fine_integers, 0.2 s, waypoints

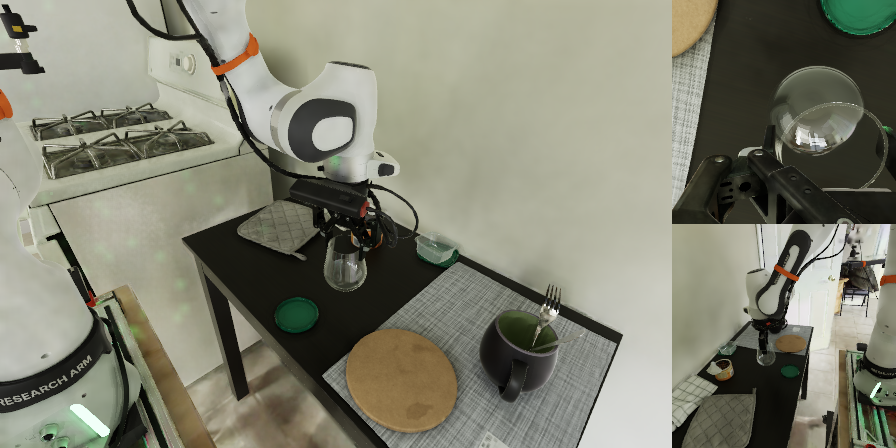R 466 -38 111, 0 -1 -100, -30 96 -1, 75. Camera 94 -430 518, 56 63 -53, 75 -66 1
46568,-3820,11130,-4709,31053,-145,7483

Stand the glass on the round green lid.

46273,-3522,13622,-4911,31066,-23,3474
